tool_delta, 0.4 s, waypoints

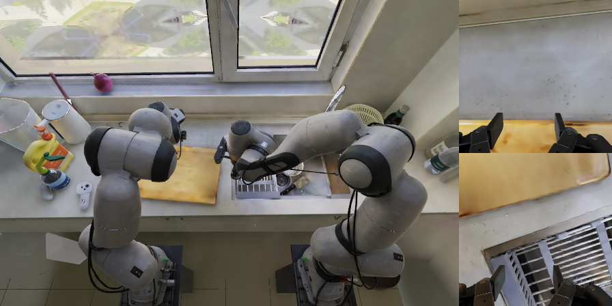R 37 1062 489, 0 100 -1, 34 1 94, 62. L -284 1106 691, 1 98 21, 100 1 -10, 66. Camera 1387, 0 88 48, 100 0 0

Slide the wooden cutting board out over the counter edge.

R500500500500500500501 L499496543500500500501
